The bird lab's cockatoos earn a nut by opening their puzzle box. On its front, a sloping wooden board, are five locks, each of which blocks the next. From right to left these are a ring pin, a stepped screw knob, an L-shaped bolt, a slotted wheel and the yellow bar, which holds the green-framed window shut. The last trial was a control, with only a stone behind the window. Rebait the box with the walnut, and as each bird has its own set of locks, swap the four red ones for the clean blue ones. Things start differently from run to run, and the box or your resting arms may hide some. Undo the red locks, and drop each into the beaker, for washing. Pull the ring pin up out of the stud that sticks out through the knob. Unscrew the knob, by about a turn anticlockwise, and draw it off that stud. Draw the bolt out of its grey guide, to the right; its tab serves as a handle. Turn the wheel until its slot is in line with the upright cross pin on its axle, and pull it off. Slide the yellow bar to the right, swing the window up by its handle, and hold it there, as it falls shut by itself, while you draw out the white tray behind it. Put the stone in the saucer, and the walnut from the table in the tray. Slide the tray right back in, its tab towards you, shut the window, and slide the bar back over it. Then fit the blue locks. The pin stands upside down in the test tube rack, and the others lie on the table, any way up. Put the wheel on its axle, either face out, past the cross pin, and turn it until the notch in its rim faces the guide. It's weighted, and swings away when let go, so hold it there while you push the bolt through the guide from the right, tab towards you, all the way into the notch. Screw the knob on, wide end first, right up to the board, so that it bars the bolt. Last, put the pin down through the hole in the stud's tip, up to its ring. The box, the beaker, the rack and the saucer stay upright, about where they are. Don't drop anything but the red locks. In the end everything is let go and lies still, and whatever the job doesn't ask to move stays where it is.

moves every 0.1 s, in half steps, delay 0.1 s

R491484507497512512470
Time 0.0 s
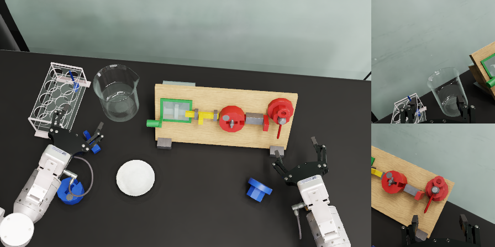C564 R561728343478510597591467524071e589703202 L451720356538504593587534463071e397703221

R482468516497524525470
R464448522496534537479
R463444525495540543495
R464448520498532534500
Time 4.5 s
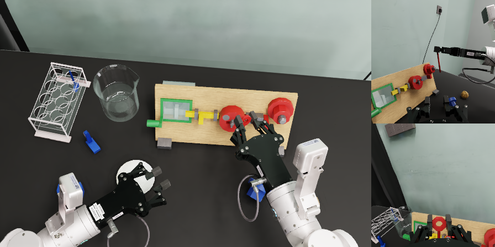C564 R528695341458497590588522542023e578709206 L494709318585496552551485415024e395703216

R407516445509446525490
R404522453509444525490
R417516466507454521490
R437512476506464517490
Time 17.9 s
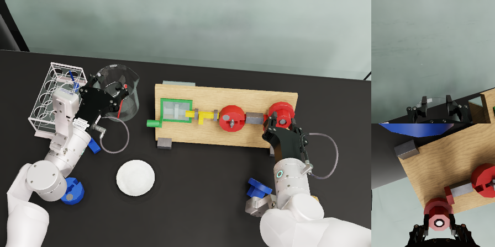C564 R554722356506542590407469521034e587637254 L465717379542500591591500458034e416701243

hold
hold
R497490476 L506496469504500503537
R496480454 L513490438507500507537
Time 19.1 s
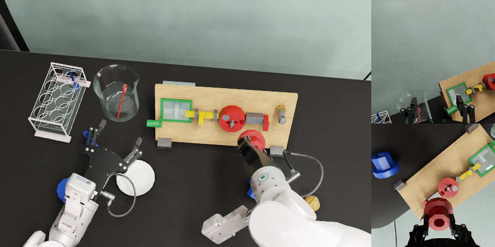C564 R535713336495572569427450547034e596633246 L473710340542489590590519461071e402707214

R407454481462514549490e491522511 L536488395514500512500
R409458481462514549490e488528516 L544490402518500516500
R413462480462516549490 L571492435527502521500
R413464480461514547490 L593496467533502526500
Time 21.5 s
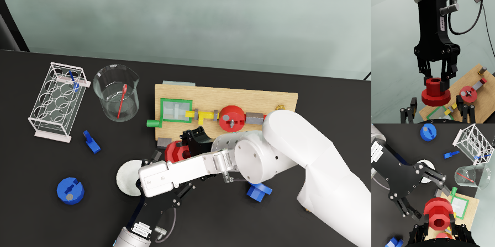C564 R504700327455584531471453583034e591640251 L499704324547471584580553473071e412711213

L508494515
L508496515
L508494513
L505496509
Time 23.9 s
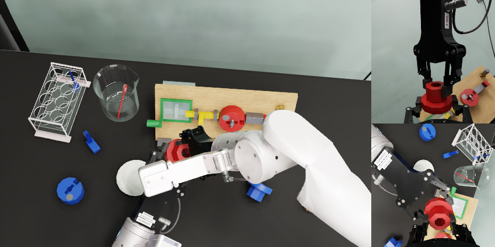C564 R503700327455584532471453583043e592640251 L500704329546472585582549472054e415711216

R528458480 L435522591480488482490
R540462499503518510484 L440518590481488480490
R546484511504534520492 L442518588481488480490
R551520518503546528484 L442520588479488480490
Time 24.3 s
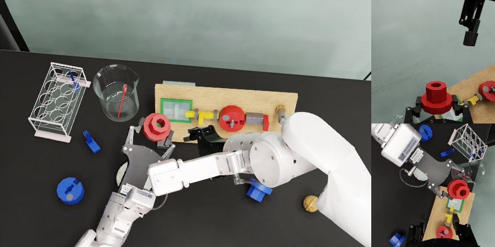C564 R508694325454581535479452585044e596640247 L488709346535480591590533473054e418711221

R550536526504554534487 L440520588480488482490
R549548524502556536490 L440518588482488482490
R549548522502554534500 L440518588481490480490
R551550522502554534500 L442518588481490480490
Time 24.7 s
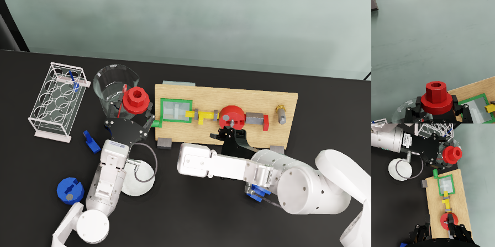C564 R518700331453568556524449582030e605651238 L477714363526490596596516476054e423710229

R549550524502554534500 L442518586482488482490
R551552522502554534500 L454514568484490486490
R549550522502556534500e494582465 L464508553489494489490
R549552522502556534500e484582470 L481502528495496495490
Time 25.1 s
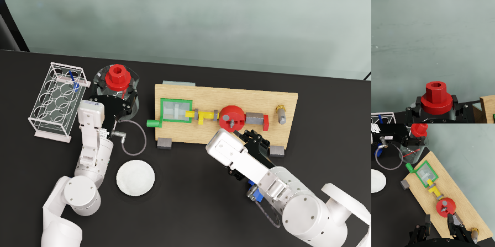C564 R528708337464555575566458562029e607665230 L467718378519499598598502481054e426706238

R545552523502554536500 L491498511
R547552522502554536500 L500500502500500498519
R547552524502554536500 L498500500500500500519
R545552523500552534500 L498500500500500500514
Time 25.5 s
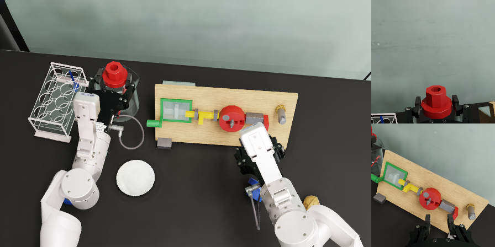C564 R537716342484545588593477529029e602680226 L466718380518500598598500482062e427705240

R545550523500552534500
R534538518501542526500 Le489496505
R524530511500530518500 Le489496505
R513516506501516508500
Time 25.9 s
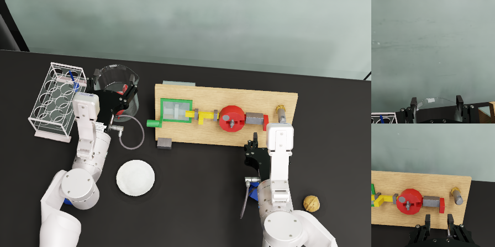C564 R545725347505542591600500495029e594690225 L465718380518500598598500482070e426705240

R506508503
R504502502
R504502500
R504500500
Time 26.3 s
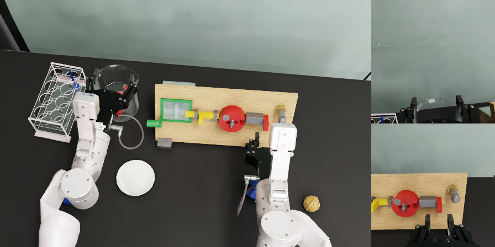C564 R545726347506542590600501493029e592691226 L465718380518500598598500482070e426705241

R504500500
hold
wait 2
R504508516
R505514526
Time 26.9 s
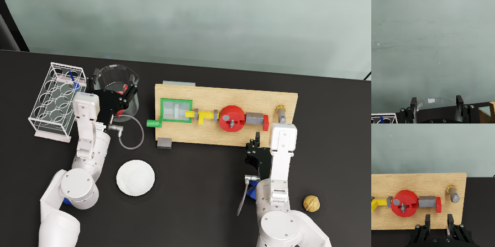C564 R546726348507542590600500492029e592691226 L465718380518500598598500482070e426705241

R503512528
R499510522
R498506514
R499506510
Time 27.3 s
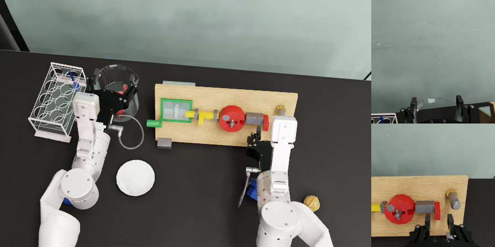C564 R547728352507542590600500492029e590692228 L465718380518500598598500482070e426705241

R499506512
R498506514
R498506514
R498506514
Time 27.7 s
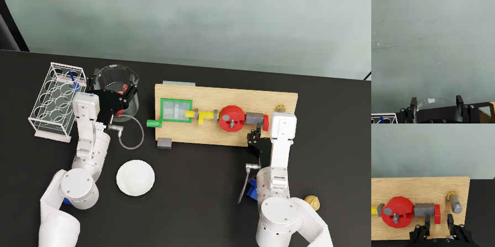C564 R547730354507542590600500492029e588692230 L465718380518500598598500482070e426705241

R499504510
R497500506500498500471
R496500502500498500471
R498500500500500500483
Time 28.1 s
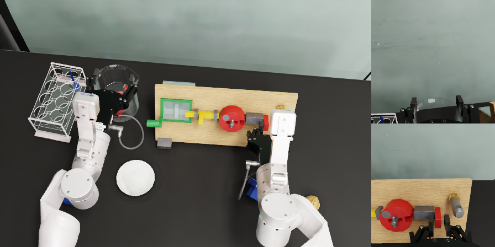C564 R547730356507542590600500492014e588692231 L465718380518500598598500482070e426705241

R498502500500500500492
R498502500500500500492
R498502500500500500492
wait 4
R514500498
R528500497
R544500497
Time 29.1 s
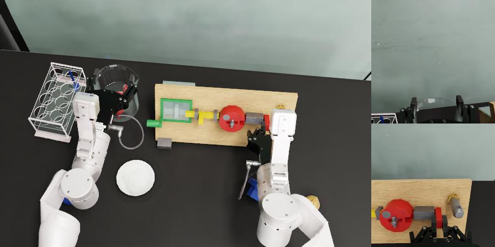C564 R548730356507542591600500493009e588691230 L465718380518500598598500482070e426705241

R550502496
R554500493
R553500491
R536488467
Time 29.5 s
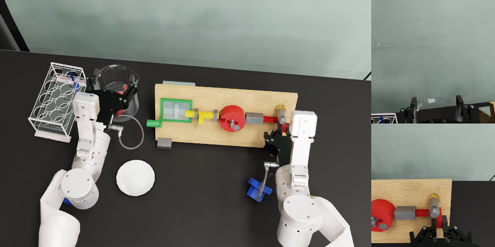C564 R559730355507542591600500493009e594689226 L465718380518500598598500482070e426705241

R517476443
R494472420496496502492
R482476405494492503492
R475474398496492502492
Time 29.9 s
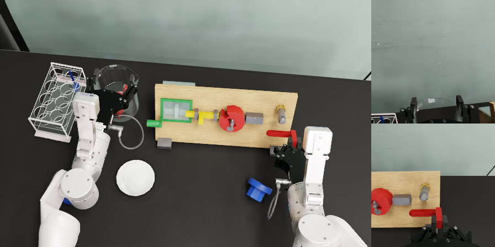C564 R559725340504544590600501495009e602685217 L465718380518500598598500482070e425705240

R473476394497492504492
R460472400491484507492 L513482474507514505466
R448468408487478508492e534466449 L528464446514528512466
R427456444483468512492e520474481 L535454421518538518476
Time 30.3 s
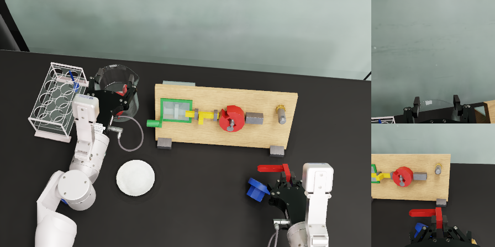C564 R552721323495548587600504503009e609680208 L467715377525497597597503476052e422705239

R408456475478458517492 L542450412523542519494
R406446509476454519492 L539450407525546519500e414486470
R409444529476454519492 L538454403523548521500e416478476
R408442539478454519492 L532468397523548523500
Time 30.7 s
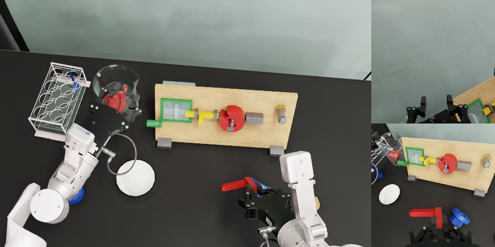C564 R533714317463561570593520531010e610677212 L476704360554487583583521449037e407704232

R404444538476452521492 L529478392525550523500
R402448536474454521492 L521498389525550523500
R404450536474454519492 L517506389525550523500
R421458532480462515492 L525512392525550523500
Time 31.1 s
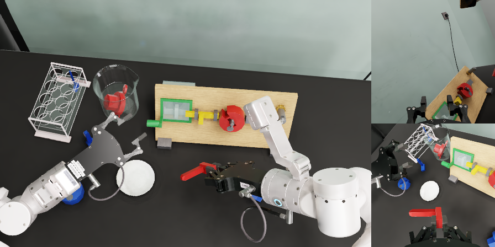C564 R513705322434564539573541555009e601675231 L482700337582485555555544429037e395699229

R441466527485472510492e457438578 L536510399525548523500
R470484516493488505492e485448542 L549502452516528514500
R495494511 L558496497505510505500
R504500502 L541496507
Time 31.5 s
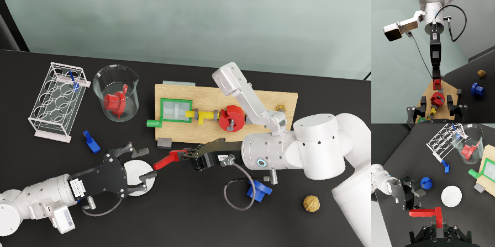C564 R502700326425562522560550562010e593667245 L489701322595491530530560425037e392696231

L514498500
hold
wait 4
L517500504
L527500507
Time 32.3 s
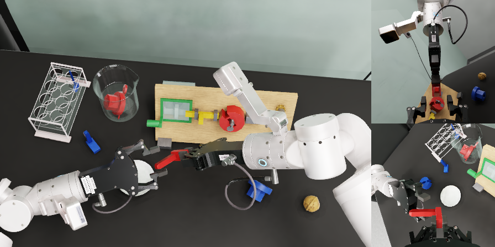C564 R503700326425563522560550562010e594666245 L493701323595491530529560425037e395697234

L531496508500502498500
L523496507
L515498504
L512498503
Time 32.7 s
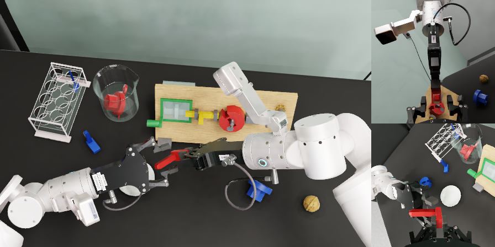C564 R503700326425563522560550562010e594666245 L498700324595490529529559425037e398698236

L513498505
L515498504
L517498506
L517498506
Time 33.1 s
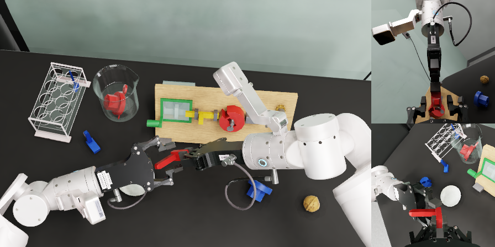C564 R503700326425563522560550562010e594666245 L501701325595490529529559425037e399698237

L510496503
L504498502500502500471
L502500502500502500471
L502498500500500500481
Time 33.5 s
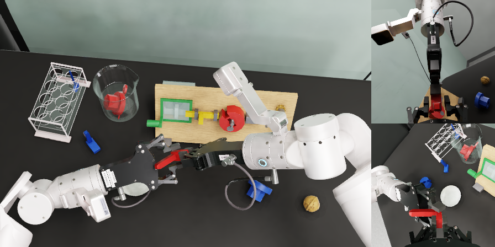C564 R503700326425563522560550562010e594666245 L502700325595491529528559425022e400698237

L502498500500500500492
L502498498500500500492
L502498500500500500492
L502498500
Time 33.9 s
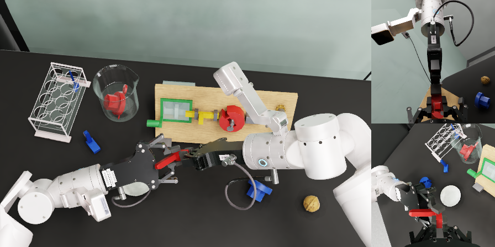C564 R503700326425563522560550562009e594666245 L502700325595491529529559425017e400698238

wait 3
R500500500500500500520
R498500500500500500520
R498500500500500500516
hold
hold
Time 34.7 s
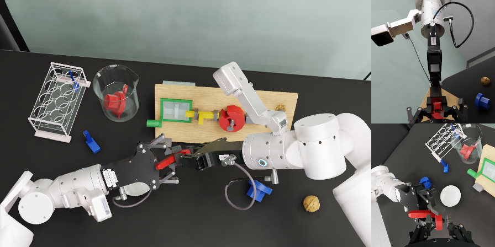C564 R503700326425563522560550562027e594666245 L502700325595491529528559425017e400698238

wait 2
R520484496
R539468489
R543446493 L483510524488488503490
R534436494e529446490 L468518548475476507490
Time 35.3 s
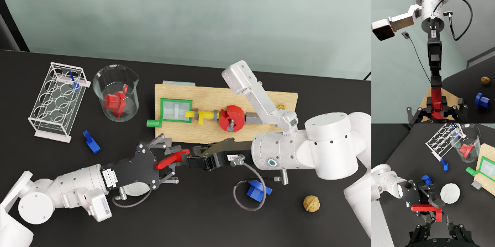C564 R507696325425563521560551562027e596664243 L502700326595492530529558424017e400698237

R518434498e522440499 L452522568463466509490
R514444502 L445526579455458510490
R506468501 L441526582453456510490
R504488502 L441524580455458510490
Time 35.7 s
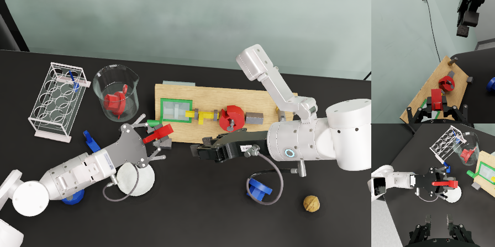C564 R510684324425562522560550562027e600655243 L490708344581514557550534421017e398697237

Re508470499 L442520584455458510490
Re508462499 L446518585455456510490
R508502501 L448516585455456510490
L446518585455458510490
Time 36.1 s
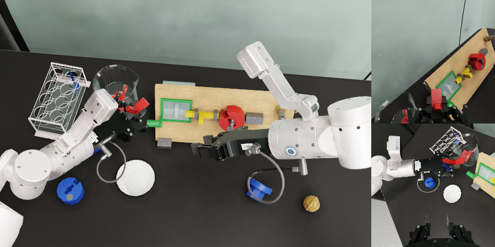C564 R510683324425563522560550562027e601652243 L479714359561539569570516430017e401695243

L448514587457458509490
Re504466500 L450514587457458509490
Re506462499 L466508567466468506490
R504502502 L476502549476478503490
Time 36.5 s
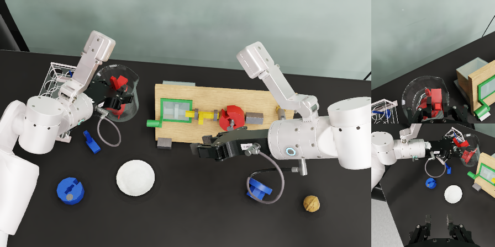C564 R510684324425563522560550562027e601649243 L467719377533567566588503453017e414688257

L489502524488488499490
L499496508
L504500500500500500532
L502502498498500500532
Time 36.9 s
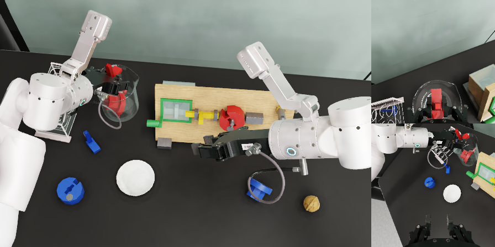C564 R510684324425563522560550562027e601648242 L465720380530570565591501458020e419684262

L502500498498500500525
L502498500500502500507
hold
hold
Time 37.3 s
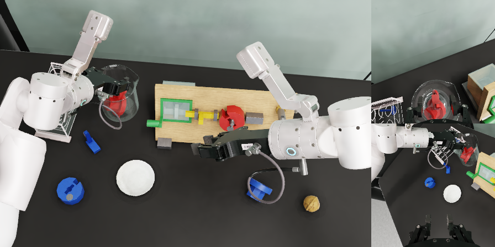C564 R510684324425563522560550562027e601647242 L465720380530571564590500457047e419684262

hold
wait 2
L502492480513510506524
L503482459528522513524
Re500480500 L506480437536534518516
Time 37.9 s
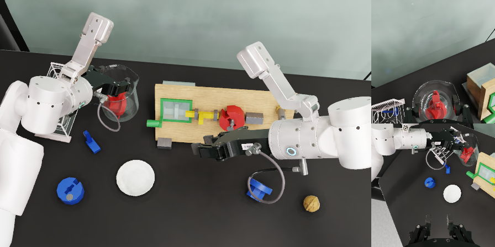C564 R510684324425563522560550562028e601647242 L465717378531567567588506453062e415686259

Re500476500 L507478425541538521500
L513480422545540523500
L519486423545540523500
L544502434543538523500
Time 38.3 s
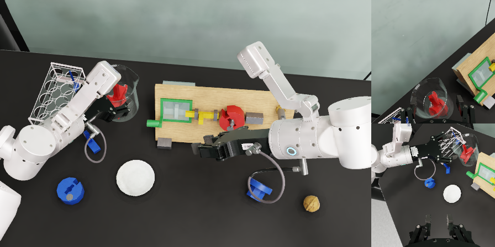C564 R510684324425563522560550562028e601644242 L468711365542549576570536439071e399690247

L568514443541538523500
Re500476500 L590530459534534518500
Re500474500 L596538476528528515500
L603542485526524513500
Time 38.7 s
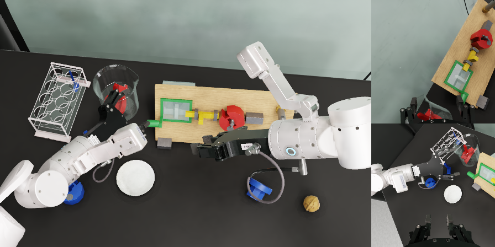C564 R510684324425562522560550562028e601643242 L482713356555534576547563438071e394691243

L603536489526524513500
L603538489526524513500
L604536491526524511500
L603536489526524511500
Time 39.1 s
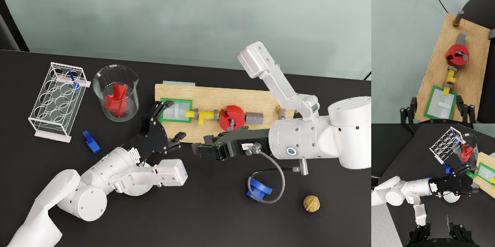C564 R510684324425563522560550562028e601641242 L502720353565525572530578446071e404693247

Re498480500 L602536492526522513500
Re498478500 L582530494519518510500
L564522494515514506500
L532510498509506505500
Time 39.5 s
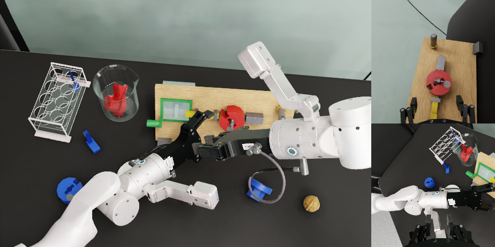C564 R511684324425563522560550562028e602639242 L520727352574519565516588456071e416694253

L514504498
hold
hold
hold
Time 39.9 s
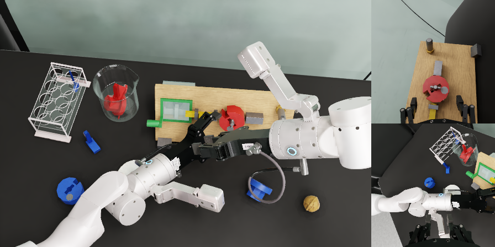C564 R511684324425563522560550562028e601639242 L522728352574518564515590458071e419694254

hold
hold
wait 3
L511502511
L520504518
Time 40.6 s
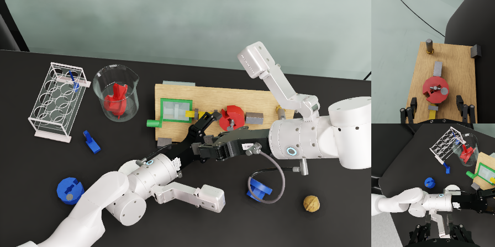C564 R510684324425563522560550562028e601639242 L523728352574518564514590458071e420694254

L524502517500502498500
L518502516
L509502511
L509500507
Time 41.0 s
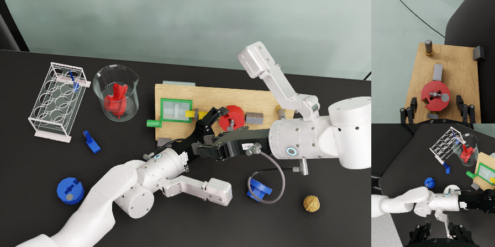C564 R510684324425563522560550562028e601639242 L527729355575519564514589457071e426693256

L511500509
L513500508
L513500508
L511502509
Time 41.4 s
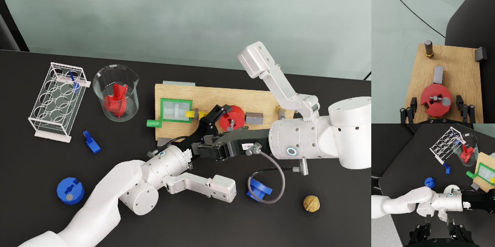C564 R510684324425563522560550562028e601639242 L529730357575519564514589457071e429692257

L509500507
L504498503500502500495
L502498502500502500495
L500498500500500500494
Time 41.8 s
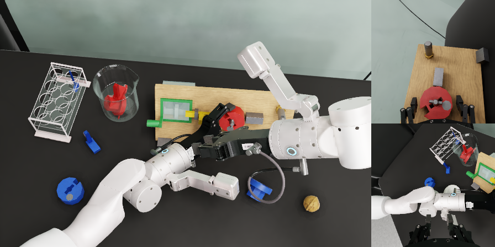C564 R510684324425563522560550562028e601639242 L530730358575519563514589457067e431691258

L500498498500500500494
L500500498500500500494
L498504500500500500494
L498502500500500500494
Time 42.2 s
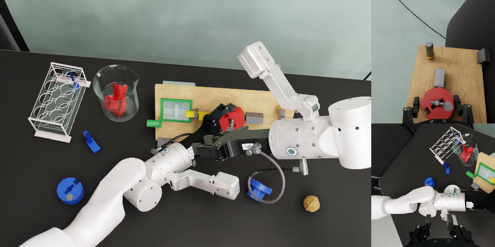C564 R510684324425563522560550562028e601639242 L530729358575519563514589457061e431691258

L500500498500500500494
L502498498500500500494
L500500500500500500494
L498500500500500500494
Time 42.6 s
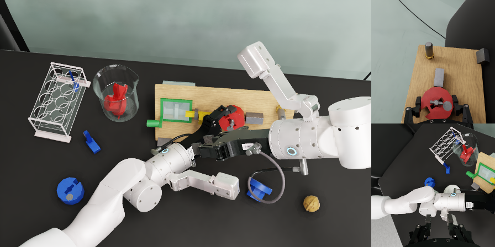C564 R510684324425563522560550562028e601639242 L530729358575519563514589457054e431691258

L498500500500500500494
L500500500500500500495
L500502500500500500507
hold
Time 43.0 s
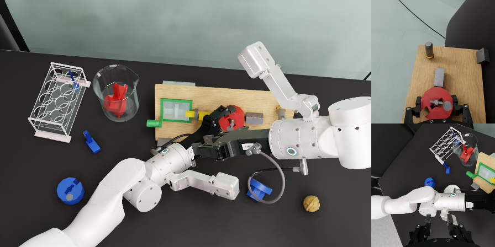C564 R510684324425563522560550562028e601639242 L530729358575518563514589457054e431691258

hold
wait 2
L500502500502508516500
L500502500502514532500
L498500500504520546500
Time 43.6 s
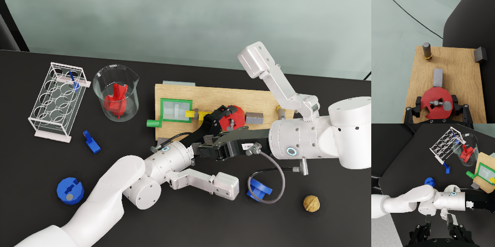C564 R510684324425563522560550562028e601639242 L530730358576526560502591458054e431688261

L498500500505524554500
L498500500507526556500
L498500502507526554500
L498500502503520542500
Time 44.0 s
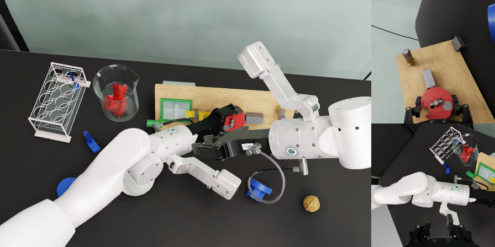C564 R510684324425563522560550562028e601639242 L530730358572549549466586463054e430680267

L498498502504514532500
L498498502502508518500
hold
hold
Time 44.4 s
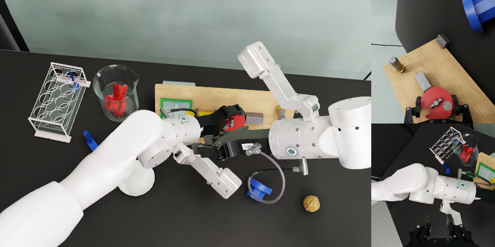C564 R510684324425563522560550562028e601639242 L530730357566562544447579468054e434673270

hold
hold
L500496496
L499494492
L499494490
